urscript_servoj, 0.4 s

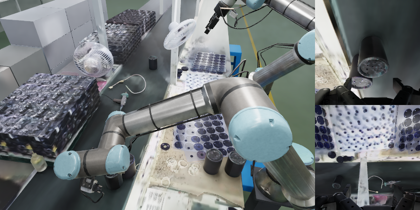R joints 45 -126 111 -96 -70 -41, 378 -368 413, 48 1 -88, 1 100 1, 88. L joints 102 -50 73 -100 -126 112, 670 429 99, -5 -61 -79, 100 -9 0, 88. Camera 369 888 812, 19 -77 -61, -97 -24 0
servoj([0.7856, -2.1993, 1.9356, -1.6724, -1.2207, -0.7080]) # right
rq_move(0) # right
servoj([1.7866, -0.8677, 1.2796, -1.7499, -2.1960, 1.9539]) # left
rq_move(0) # left

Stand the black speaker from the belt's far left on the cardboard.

servoj([1.7896, -0.8557, 1.2819, -1.7595, -2.1981, 1.9545]) # left
